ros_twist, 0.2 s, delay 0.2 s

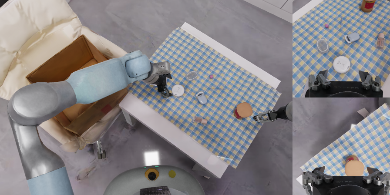R 324 -474 150, 17 2 -99, -18 98 -1, 103. L 500 -128 86, 0 -49 -87, -100 8 -4, 78. Camera 171 18 1075, 28 -3 -96, -10 -99 0

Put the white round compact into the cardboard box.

right_twist: {linear: {x: 0.000, y: 0.000, z: 0.000}, angular: {x: 0.00, y: 0.00, z: 0.00}}
right_gripper: {position: 0.103}
left_twist: {linear: {x: -0.005, y: -0.026, z: -0.032}, angular: {x: -0.03, y: 0.05, z: 0.05}}
left_gripper: {position: 0.079}
